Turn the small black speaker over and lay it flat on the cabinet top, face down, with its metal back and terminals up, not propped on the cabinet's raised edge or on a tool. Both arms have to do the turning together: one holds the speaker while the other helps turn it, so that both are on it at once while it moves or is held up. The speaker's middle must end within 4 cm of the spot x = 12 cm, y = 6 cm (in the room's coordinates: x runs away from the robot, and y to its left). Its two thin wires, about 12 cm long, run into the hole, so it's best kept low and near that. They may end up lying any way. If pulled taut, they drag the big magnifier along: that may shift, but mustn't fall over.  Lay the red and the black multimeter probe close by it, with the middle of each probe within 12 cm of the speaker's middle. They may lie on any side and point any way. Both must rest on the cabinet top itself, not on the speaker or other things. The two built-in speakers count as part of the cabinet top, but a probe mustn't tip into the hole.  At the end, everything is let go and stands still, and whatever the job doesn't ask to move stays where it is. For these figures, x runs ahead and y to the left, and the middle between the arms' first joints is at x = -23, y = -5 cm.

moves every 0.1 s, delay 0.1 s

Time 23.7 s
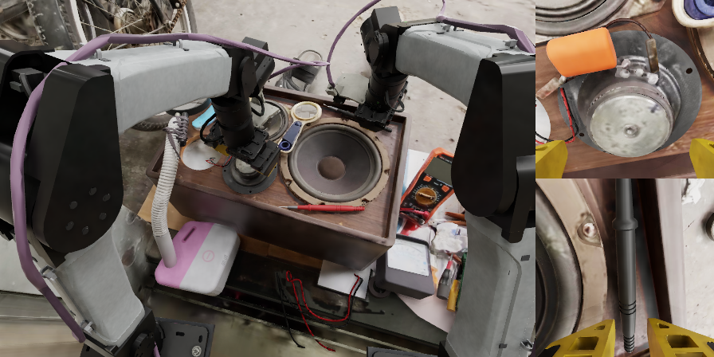C563 R552635356513596523548474584020 L481627329500600501586500449079

R505518499 L485455490503499498500
R505519499 L482452489504498498500
R505518498 L477449489507497497500
R504515498 L474452488509496496500
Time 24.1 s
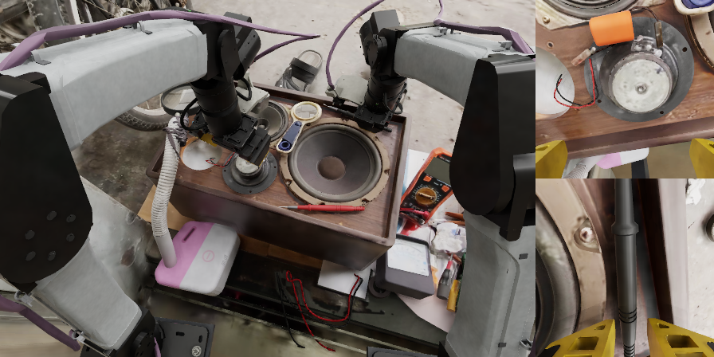C563 R552637356513596523548474584020 L476617326502600503588500453079

R504513498 L470455487510496495500
R504512498 L468459485510496495500
R505512498 L469461485510496495500
R505512498 L473464486510497495500
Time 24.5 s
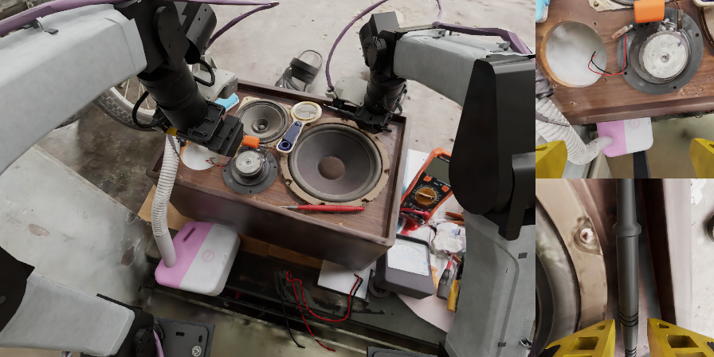C563 R552638356513596523548474584020 L465605323504599513592501461079

R504511498 L483472489507499496500
R502507498 L487476490506500496500
R501503499 L489480491505501497500
R501503499 L488480491506500497500
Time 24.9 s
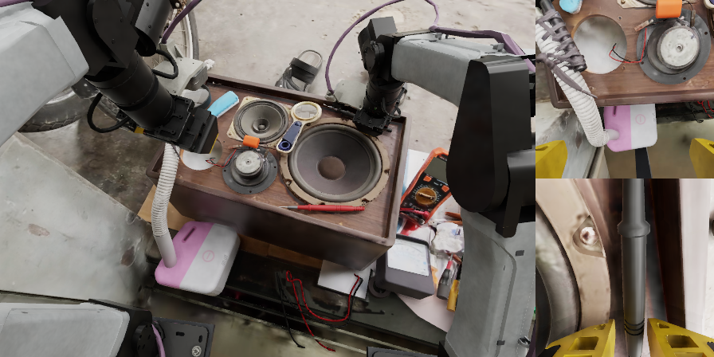C563 R552640356514597522548474584020 L459598321506598519594501465079

R501503499 L490479491506500497500
R502503499 L493482492506501497500
R501503499 L495484494505502497500
R501503499 L496486494504502497500
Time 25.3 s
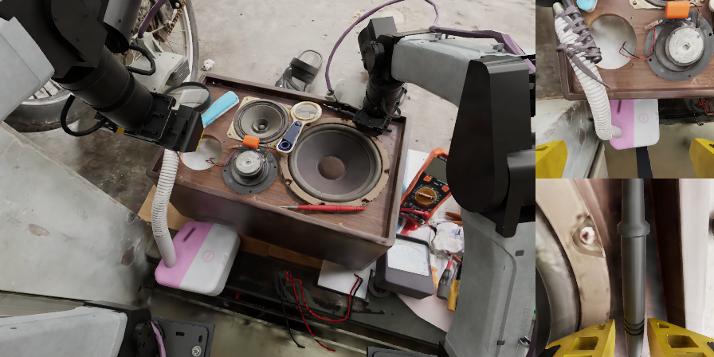C563 R552640356514597522548474584020 L455594319507597523595501468079

R501503499 L496486494504502497500
R501503499 L497485495505502497500
R501503499 L497484495505502497500
R501503499 L499486496505502498500
